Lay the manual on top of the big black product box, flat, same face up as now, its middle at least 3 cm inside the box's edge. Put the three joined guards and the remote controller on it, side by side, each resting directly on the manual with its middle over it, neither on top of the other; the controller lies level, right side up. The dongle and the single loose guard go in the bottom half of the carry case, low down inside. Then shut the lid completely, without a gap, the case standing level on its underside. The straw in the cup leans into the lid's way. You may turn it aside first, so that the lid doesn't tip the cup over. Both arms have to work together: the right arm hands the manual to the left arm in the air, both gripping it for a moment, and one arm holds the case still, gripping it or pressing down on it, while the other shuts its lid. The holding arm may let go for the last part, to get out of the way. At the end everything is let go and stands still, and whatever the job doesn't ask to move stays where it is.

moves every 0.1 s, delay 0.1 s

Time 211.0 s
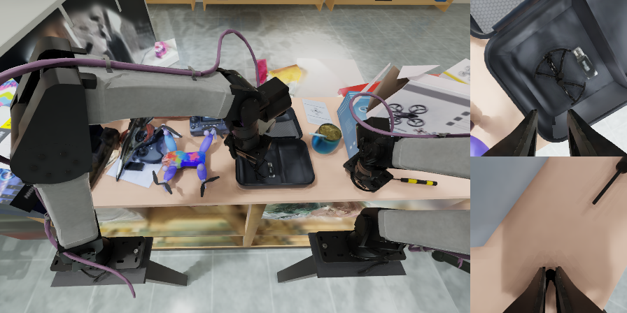C555 R598638325542588525555498416008 L512618330516597518585496448025

L506504502501503503500
L507504503501503503500
L508504503501503504500
L505502501501502503500
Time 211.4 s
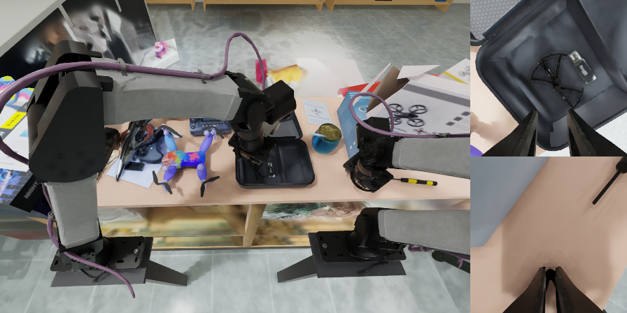C555 R598638325542588525555498416008 L515620330515597518584497446025

L502501500501502503500
hold
hold
hold
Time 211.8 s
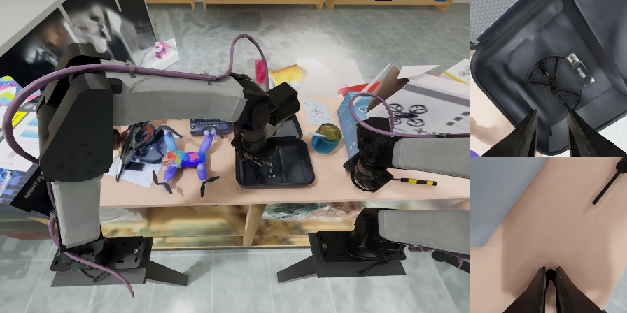C555 R598638325542588525555498416008 L516621330514597518583499445025

hold
hold
hold
hold
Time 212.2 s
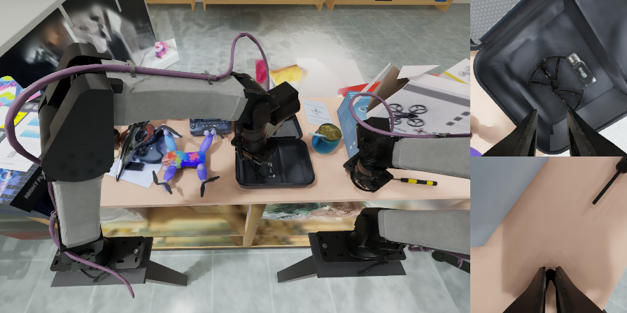C555 R598638325542588525555498416008 L516621330513597519583500444025

hold
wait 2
L503508501500498500500
L504517501500497500500
L506525502500496499500
